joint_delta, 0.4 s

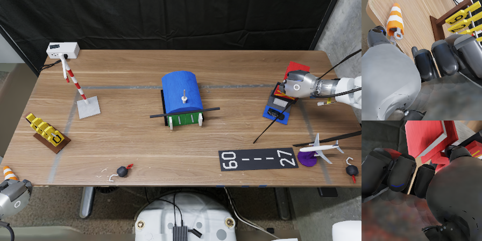R joints -37 -69 -18 -88 -117 36 -35, 624 -410 162, 83 -34 -44, -39 -92 -2, 19, tips -78 -149 222, -76 -176 223, -38 -138 130, -17 -140 127, 0 -150 119. L joints 129 52 -38 -96 130 8 37, 275 617 54, 67 66 -35, 64 -75 -19, 60, tips -63 137 221, -64 210 221, -22 148 125, -2 150 121, 15 159 110. Camera 22 35 869, 53 -1 -85, -2 -100 0

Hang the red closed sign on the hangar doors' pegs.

R503506518499553555538481l500500500 L500500500500500500500499i500500500
